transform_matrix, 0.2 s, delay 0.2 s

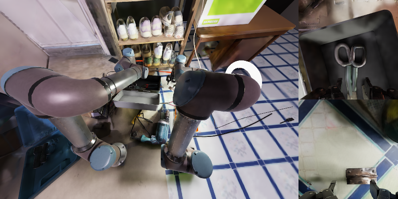R 639 -188 47, -6 6 -100, -66 -75 0, 63. L 630 182 111, 0 1 -100, 93 -36 0, 45. Camera 77 -3 770, 47 5 -88, 5 -100 -3
right matrix: 0.752 -0.657 -0.057 0.639 -0.654 -0.754 0.055 -0.188 -0.079 -0.004 -0.997 0.047; gripper: 0.063
left matrix: 0.359 0.934 0.001 0.630 0.933 -0.359 0.010 0.182 0.010 -0.002 -1.000 0.111; gripper: 0.045

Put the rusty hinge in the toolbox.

right matrix: 0.769 -0.638 -0.028 0.633 -0.638 -0.770 0.027 -0.197 -0.039 -0.003 -0.999 0.049; gripper: 0.088
left matrix: 0.358 0.934 -0.001 0.630 0.933 -0.358 0.011 0.182 0.010 -0.005 -1.000 0.131
